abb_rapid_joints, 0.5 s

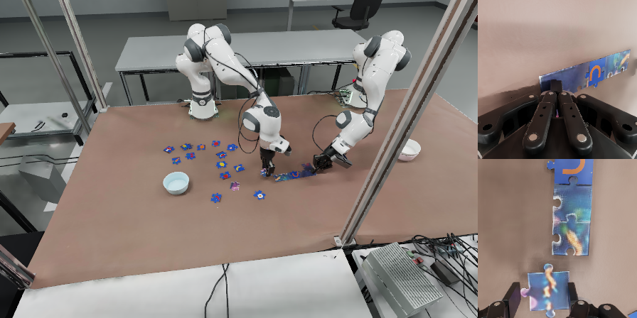R joints 4 41 24 -104 -23 140 -58, 579 -234 33, 1 1 -100, 99 14 1, 54. L joints -20 56 -22 -87 -29 157 -6, 588 8 16, 1 -57 -82, 1 -82 57, 0. Camera 1492 -486 987, -73 9 -68, 12 99 0
T_ROB_R: MoveAbsJ [3.8,40.5,24.2,-103.6,-22.7,139.8,-57.7], vmax, fine, tool0;
T_ROB_R: g_MoveTo 53.9;
T_ROB_L: MoveAbsJ [-20.3,55.8,-21.8,-87.0,-28.7,156.8,-6.0], vmax, fine, tool0;
T_ROB_L: g_MoveTo 0.1;

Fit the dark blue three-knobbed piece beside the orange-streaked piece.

T_ROB_R: MoveAbsJ [6.8,45.1,22.3,-96.3,-22.6,137.0,-54.0], vmax, fine, tool0;
T_ROB_R: g_MoveTo 42.1;
T_ROB_L: MoveAbsJ [-20.3,56.6,-21.8,-86.4,-28.7,156.8,-5.9], vmax, fine, tool0;
T_ROB_L: g_MoveTo 0.0;
